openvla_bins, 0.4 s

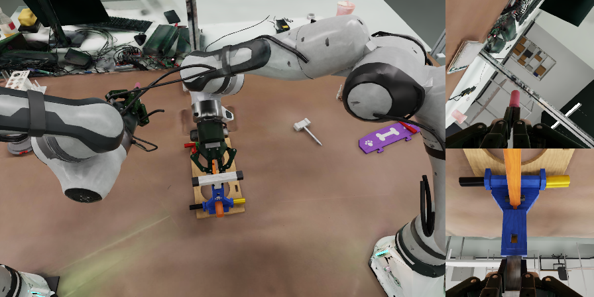R -16 93 807, 14 98 -11, 99 -12 11, 20. L -244 -156 802, 8 -73 68, -63 -57 -53, 6. Camera 857, 0 -62 -79

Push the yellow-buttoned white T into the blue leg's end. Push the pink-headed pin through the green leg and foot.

128 124 123 124 125 126 108 128 128 128 128 128 128 0
